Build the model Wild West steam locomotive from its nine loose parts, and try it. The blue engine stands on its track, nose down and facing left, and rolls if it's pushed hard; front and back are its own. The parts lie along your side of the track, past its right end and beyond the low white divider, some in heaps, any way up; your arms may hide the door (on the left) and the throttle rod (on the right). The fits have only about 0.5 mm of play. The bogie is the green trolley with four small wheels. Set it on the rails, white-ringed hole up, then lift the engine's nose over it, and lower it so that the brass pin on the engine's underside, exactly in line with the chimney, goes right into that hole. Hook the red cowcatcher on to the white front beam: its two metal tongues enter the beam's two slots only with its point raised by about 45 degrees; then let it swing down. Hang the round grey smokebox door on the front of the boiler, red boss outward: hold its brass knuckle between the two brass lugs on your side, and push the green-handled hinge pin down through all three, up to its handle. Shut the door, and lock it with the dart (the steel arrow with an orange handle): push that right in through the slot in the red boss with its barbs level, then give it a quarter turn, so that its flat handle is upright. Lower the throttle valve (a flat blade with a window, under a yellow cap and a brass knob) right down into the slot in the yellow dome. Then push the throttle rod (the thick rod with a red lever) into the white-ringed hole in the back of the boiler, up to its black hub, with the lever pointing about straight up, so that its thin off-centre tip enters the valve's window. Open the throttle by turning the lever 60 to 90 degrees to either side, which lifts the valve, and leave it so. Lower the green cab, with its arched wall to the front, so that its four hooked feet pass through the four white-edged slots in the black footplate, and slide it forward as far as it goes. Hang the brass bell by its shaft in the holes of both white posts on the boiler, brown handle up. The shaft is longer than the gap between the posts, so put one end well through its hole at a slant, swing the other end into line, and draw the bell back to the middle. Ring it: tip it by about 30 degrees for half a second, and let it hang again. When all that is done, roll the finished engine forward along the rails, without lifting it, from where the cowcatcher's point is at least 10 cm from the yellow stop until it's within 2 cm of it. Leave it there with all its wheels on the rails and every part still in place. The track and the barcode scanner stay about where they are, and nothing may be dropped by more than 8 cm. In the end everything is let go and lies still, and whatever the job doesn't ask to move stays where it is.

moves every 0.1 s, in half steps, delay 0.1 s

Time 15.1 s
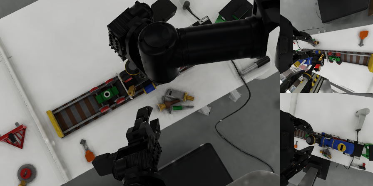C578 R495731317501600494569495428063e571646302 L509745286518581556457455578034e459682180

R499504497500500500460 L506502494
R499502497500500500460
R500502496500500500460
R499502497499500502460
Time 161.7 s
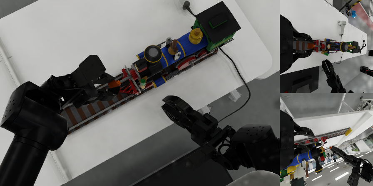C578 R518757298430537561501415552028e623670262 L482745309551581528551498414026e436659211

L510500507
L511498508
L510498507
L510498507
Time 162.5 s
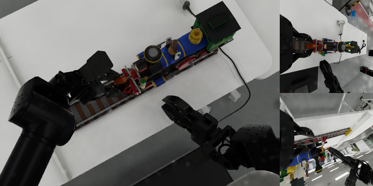C578 R518757298430537561501415552028e623670262 L486744311551581528551498414026e439659214

L510500507
L508500507
L510500507
L510500507
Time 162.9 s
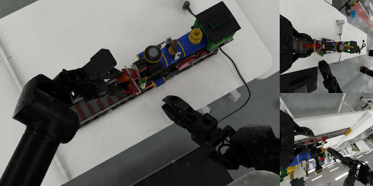C578 R518757298430537561501415552028e623670262 L488744312551581528551498414026e440660215

L510500507
L510500507
L510500507
L504500505
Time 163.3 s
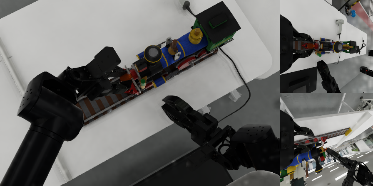C578 R518757298430537561501415552028e623670262 L490744313551582528551498414026e441660216

hold
hold
hold
L502498501515500506490
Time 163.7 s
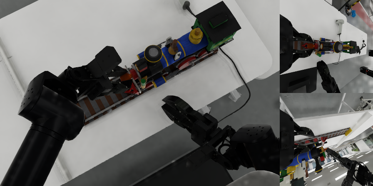C578 R518757298430537561501415552028e623670262 L490745314551582528551498414026e441660215

L502498501526500514490
L506498494530500516490
L506500494530500516490
L506500494530502516490
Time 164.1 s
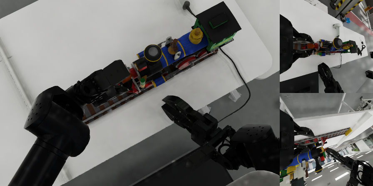C578 R518757298430537561501415552028e623670262 L490744314540579545550522416026e438663208

L506500494530502516490
L506500494530500516490
L506502494530500516490
L506502494530500516490
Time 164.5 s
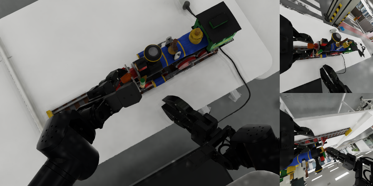C578 R518757298430537561501415552028e623670262 L490744314530572563545547424026e437666200

L506502494530500516490
L506502494530502516490
L506502494530502516490
L506504494530500516490
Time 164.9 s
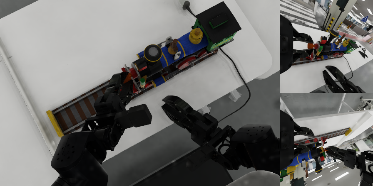C578 R518757298430537561501415552028e623670262 L490744314522559578537569438026e439669194

L506504494530500516490
L505504496530500516490
L505504496530500516490
L505506496529500518490
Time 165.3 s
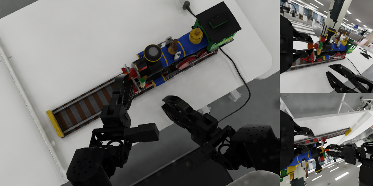C578 R518757298430537561501415552028e623670262 L490744314515542590527586456026e442672191

L505506496529500518490
L505506496528500515490
L503506495528500515490
L502506496529500518490e545524502
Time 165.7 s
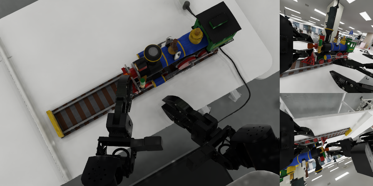C578 R518757298430537561501415552028e623670262 L490745314510522597515596476026e449676192

L504506497529500518490e551524507
L502506496530500516490
L502506496529500518490
L502506496517500511490
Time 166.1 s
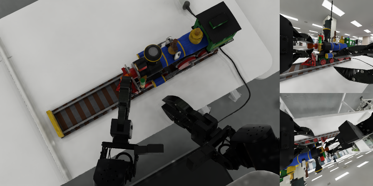C578 R518757298430537561501415552028e623670262 L490745313509501600502600499026e458680194

L503504499
hold
hold
hold
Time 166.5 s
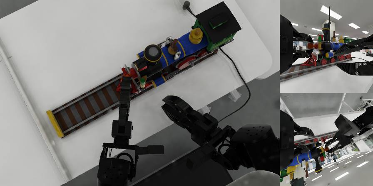C578 R518757298430537561501415552028e623670262 L490745313509499600500600501026e461681196

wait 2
L501502498500500500520
L501500498500500500520
L501500498500500500517
L496502498498500499508
L496504498
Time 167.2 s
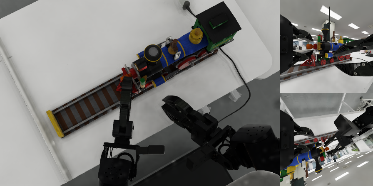C578 R518757298430537561501415552028e623670262 L491745314509499600501600501044e461681196

L496502498
hold
hold
R517484518492498493524 L497502485
R534470539484496487524 L497502471
